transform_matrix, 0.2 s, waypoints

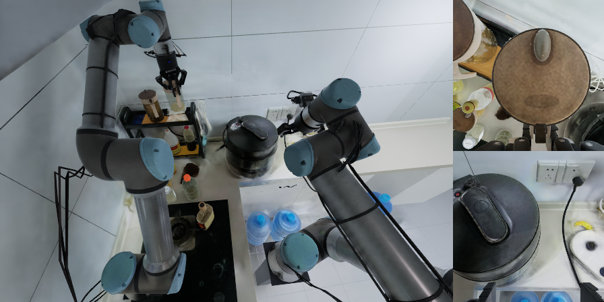R 377 -357 397, 45 0 -89, 0 -100 0, 87. L 628 109 467, -4 -3 -100, 41 -91 1, 19. Camera -108 -59 911, 64 -4 -77, -9 -100 -3
right matrix: 0.891 0.004 0.454 0.377 0.005 -1.000 -0.002 -0.357 0.454 0.004 -0.891 0.397; gripper: 0.087
left matrix: 0.910 0.412 -0.040 0.628 0.411 -0.911 -0.027 0.109 -0.048 0.008 -0.999 0.467; gripper: 0.019

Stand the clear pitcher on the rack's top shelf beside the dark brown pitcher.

left matrix: 0.910 0.412 -0.039 0.627 0.411 -0.911 -0.027 0.110 -0.046 0.009 -0.999 0.447; gripper: 0.000
